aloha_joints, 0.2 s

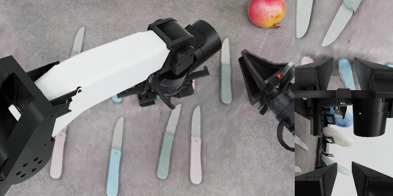R joints 0 99 11 87 -34 90, 336 -199 139, 83 56 -1, 1 1 100, 24. L joints -51 138 114 -62 -10 -65, 329 -58 13, 17 4 -98, -26 97 0, 35. Camera 2 -15 723, 41 -2 -91, -1 -100 2
[-0.882, 2.416, 1.997, -1.074, -0.183, -1.140, 0.38, -0.001, 1.734, 0.185, 1.526, -0.598, 1.568, 0.26]

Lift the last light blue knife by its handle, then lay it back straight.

[-0.882, 2.415, 1.996, -1.079, -0.175, -1.141, 0.33, -0.001, 1.734, 0.185, 1.526, -0.598, 1.568, 0.27]
